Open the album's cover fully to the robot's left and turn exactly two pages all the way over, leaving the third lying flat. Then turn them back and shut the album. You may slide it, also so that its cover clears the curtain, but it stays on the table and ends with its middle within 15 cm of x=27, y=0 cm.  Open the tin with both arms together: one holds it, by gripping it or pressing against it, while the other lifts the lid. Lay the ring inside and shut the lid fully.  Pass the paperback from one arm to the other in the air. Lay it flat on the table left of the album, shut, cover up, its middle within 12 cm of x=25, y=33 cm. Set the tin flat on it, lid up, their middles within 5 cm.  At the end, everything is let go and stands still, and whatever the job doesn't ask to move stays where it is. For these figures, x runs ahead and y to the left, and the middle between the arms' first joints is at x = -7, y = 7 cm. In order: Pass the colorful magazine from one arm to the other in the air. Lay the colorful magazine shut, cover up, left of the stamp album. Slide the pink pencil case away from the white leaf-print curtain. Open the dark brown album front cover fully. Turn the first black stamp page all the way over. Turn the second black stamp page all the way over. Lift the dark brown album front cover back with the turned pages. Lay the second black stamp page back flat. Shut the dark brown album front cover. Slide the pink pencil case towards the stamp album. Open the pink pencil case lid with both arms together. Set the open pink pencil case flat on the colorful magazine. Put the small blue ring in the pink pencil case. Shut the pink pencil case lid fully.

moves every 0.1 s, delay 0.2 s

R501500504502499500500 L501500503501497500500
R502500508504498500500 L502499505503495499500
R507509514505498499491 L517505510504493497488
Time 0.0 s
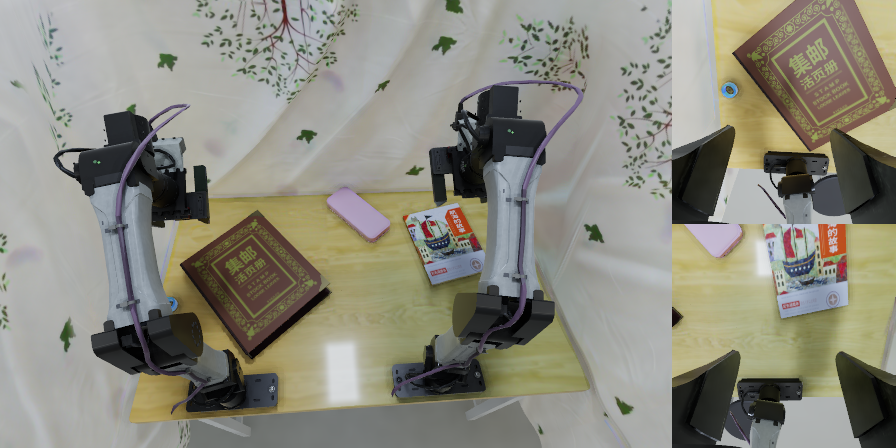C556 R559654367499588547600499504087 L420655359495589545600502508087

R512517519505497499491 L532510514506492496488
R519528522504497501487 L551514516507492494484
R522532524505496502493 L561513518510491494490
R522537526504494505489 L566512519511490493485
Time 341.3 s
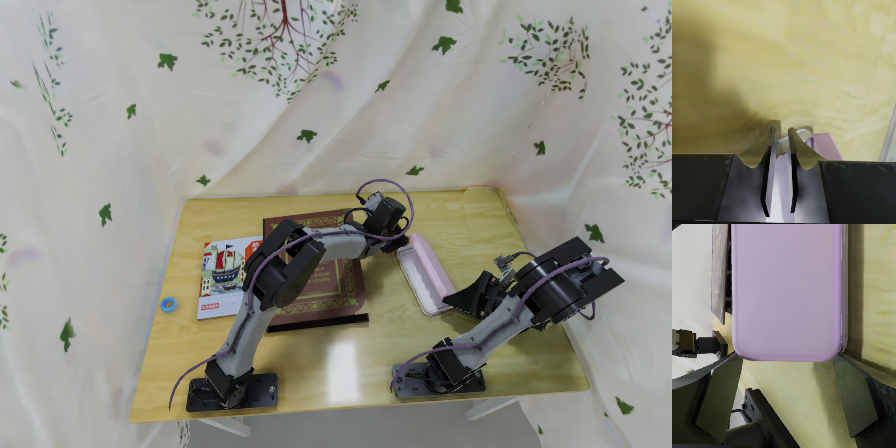C556 R564718338425536555551585514082 L543726389544568558578439513010

R499493488497500507500 L504504501
R498492486496499507500 L502504502
R496490484496498507500 L499505504
R496488483495497508500 L497505505
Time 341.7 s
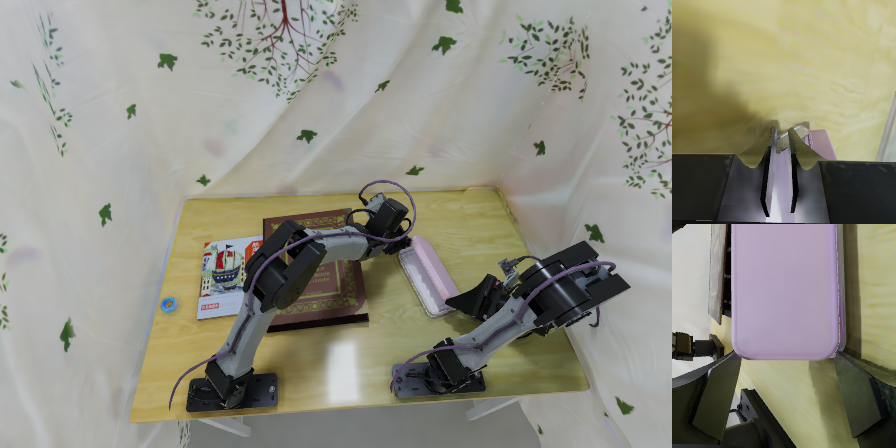C556 R566718337427535559552584515085 L545726387546568557577438512010

R496487481495497508500 L496506506
R495486481494497509500 L495506507501498502500
R494486481494497509500 L493506508501497502500
R492486483493496510500 L492506510501497502500
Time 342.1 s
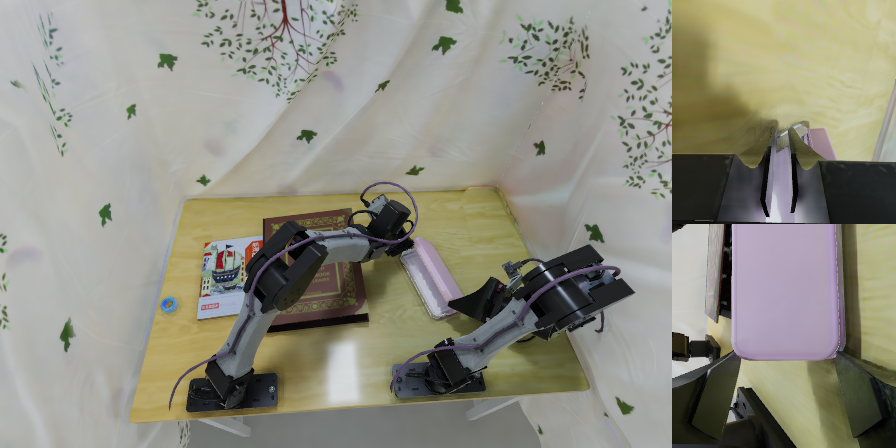C556 R567718336428535560554583515085 L547726385546568557577437513010

R491486484493495510500 L491506511502497502500
R490485484493495510500 L491505511502497502500
R489486484493495511500 L492504511502497502500
R489485484492495511500 L492503510502497501500
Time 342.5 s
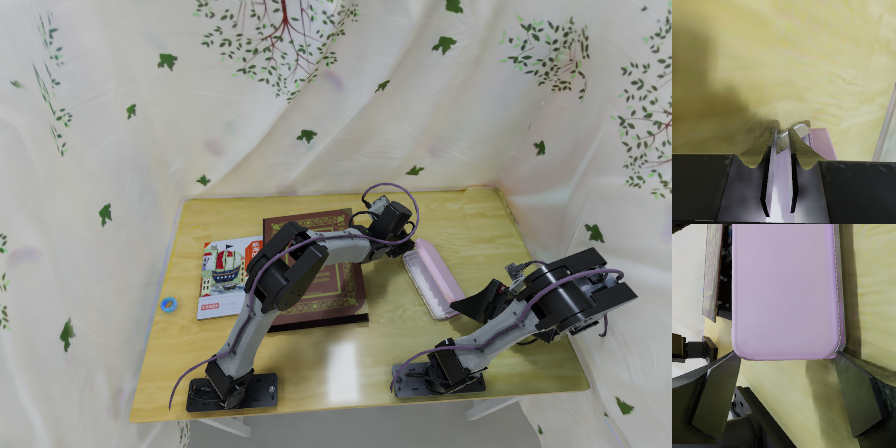C556 R568718335429535561555582516085 L547726385547569556577437513010

R489485484492495511500 L494500510502498501500
R488485485492496511500 L496495508
R488486487493496510500 L499495505
R489486490494497510500 L499495505
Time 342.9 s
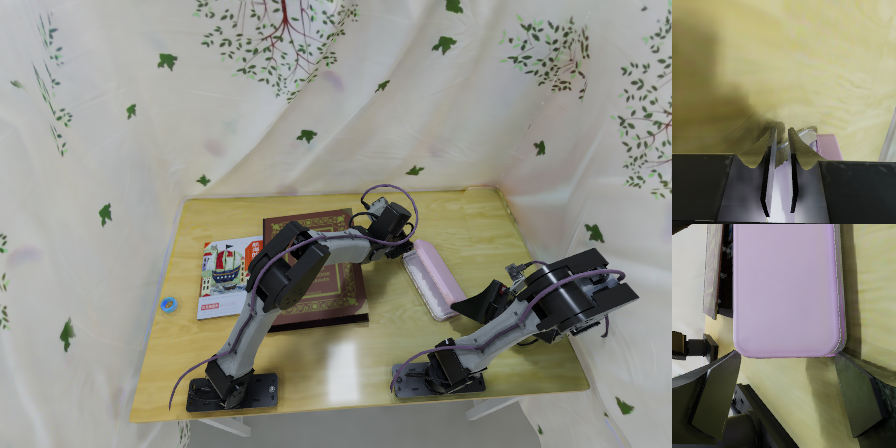C556 R568718334428535560554583516085 L546728385545570556578439514010

R491487494496498509500 L499496505
R493488497497500507500 L499496505
R496491499498501505500 L499496505
R497494500499501503500 L499496505
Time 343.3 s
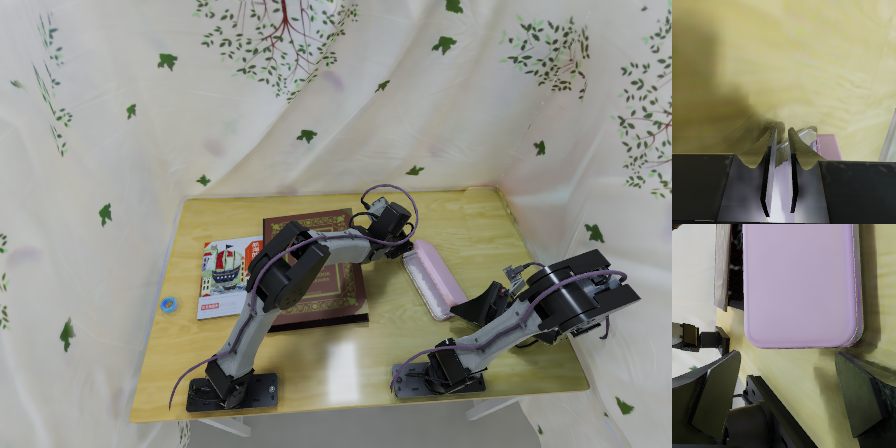C556 R567717332425534557550586514085 L546728385545569556578439513010

R499497500 L499496505
L499496504
L500496503
L502496501
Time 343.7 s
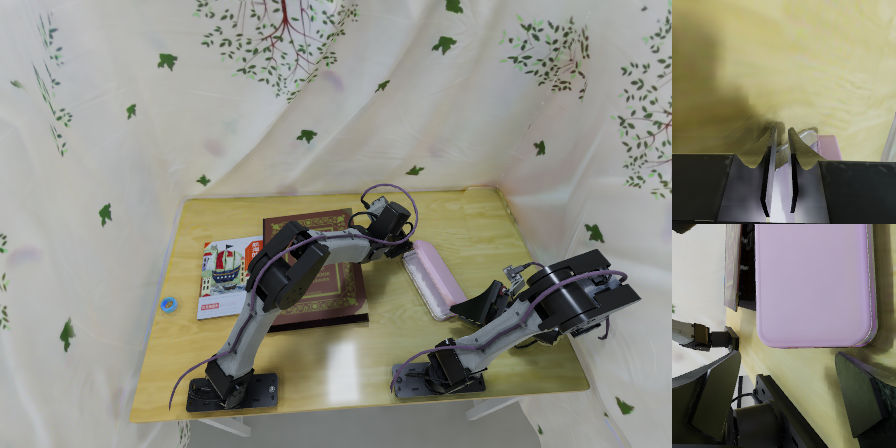C556 R565715331423532556546588513085 L546728386545569556578439513010

L503496500
L503496500
L503496500
L503496500
L503497500
L503497500
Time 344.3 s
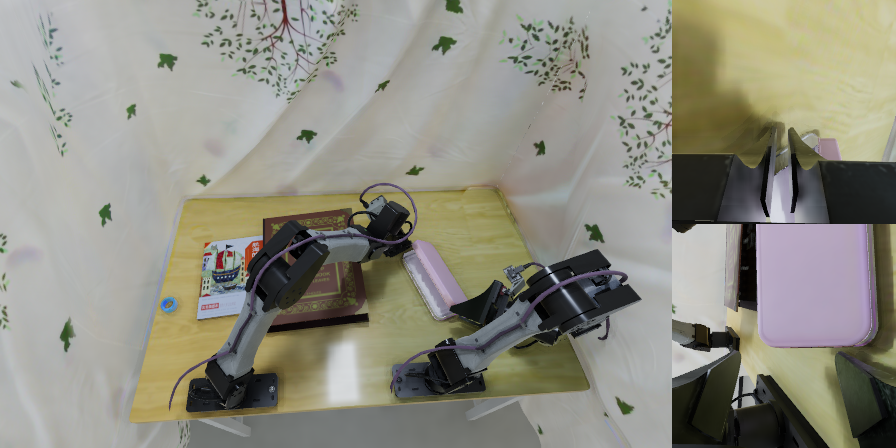C556 R565715331423532556545588512085 L545728386544569557578439513010

L502497500
L502497500
L501498500
L501498500
L501498500
L501498500
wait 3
L501498500
hold
hold
R500499499
R500498497500499501500
R501496495500499498500
R503494493500498494500
R504493492501496484500
R504493490501494476500
R503495490501493469500
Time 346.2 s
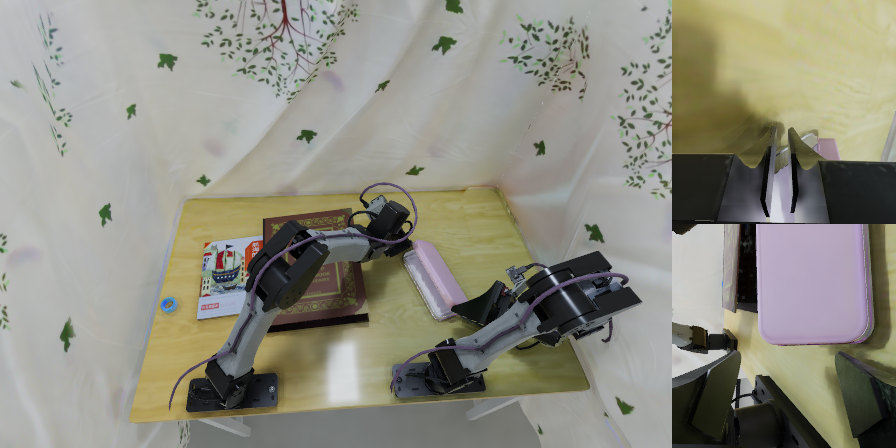C556 R567714331426534558549586513085 L545728386544569557578439513010

R504498490500492465500
R505500491500492462500
R506502493499492461500
R508502493499493460500
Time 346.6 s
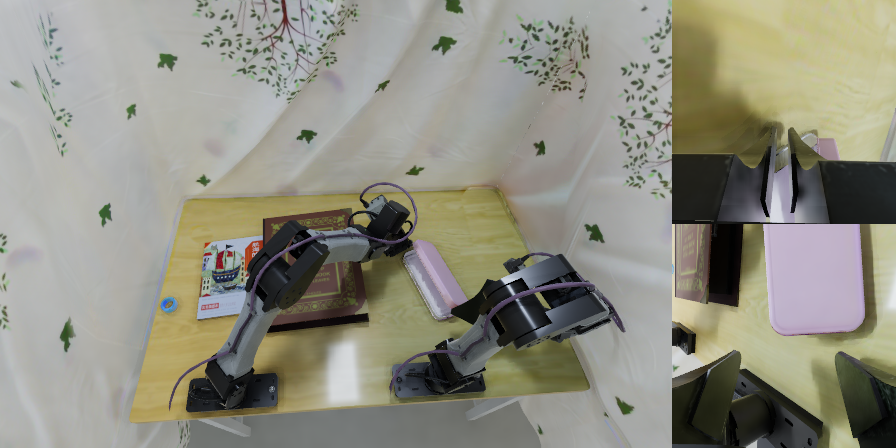C556 R568710329439554557574564519085 L545728387544569557578439513010

R511502494499495460500
R514501494499497459500
R516500495500498458500
R517499502501500461500
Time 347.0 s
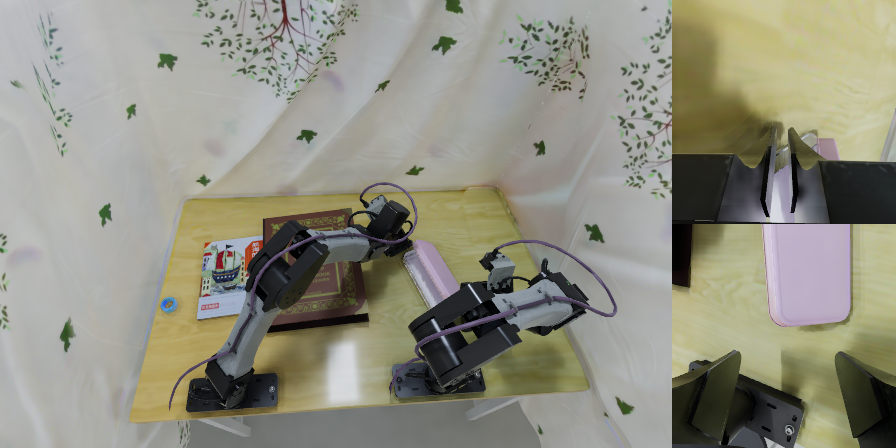C556 R567708328462574555593527526085 L545728387544569557578439513010

R517497508502502465500
R515497520502504474500
R514497527502505481500
R512500535503506486500
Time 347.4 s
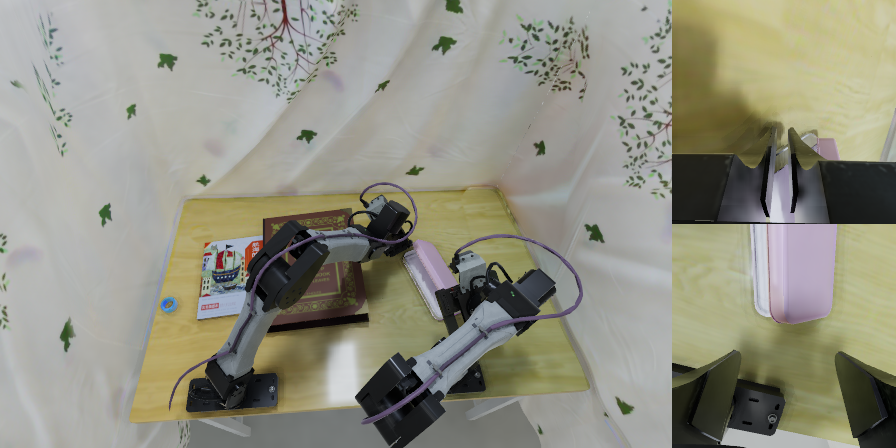C556 R565707328487582556594492534085 L545728387544569557578439513010

R511499541506507489500
R510504541506507492500
R510507540506507493500
R510509533505506494482
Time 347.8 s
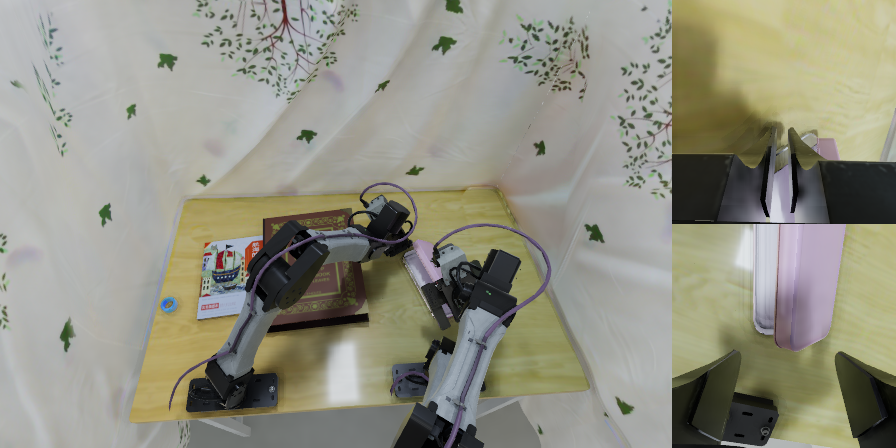C556 R562709334491584554591485539085 L545728387544569557578439513010

R509507528506504494482
R511500524507504494489
R511496522508504494500
R512493520508503494500
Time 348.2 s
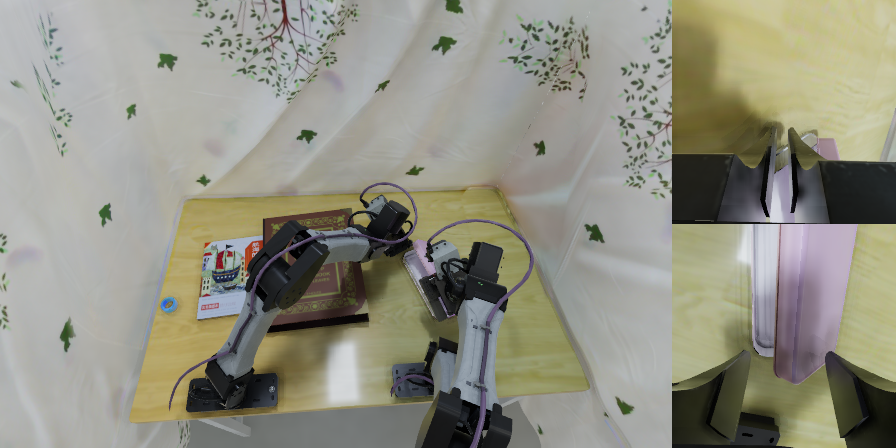C556 R561715338491586551591487538068 L545728387544569557578439513010

R511493518507503494500
R511493517507502494500
R511493517507502494500
R509494516506502495500
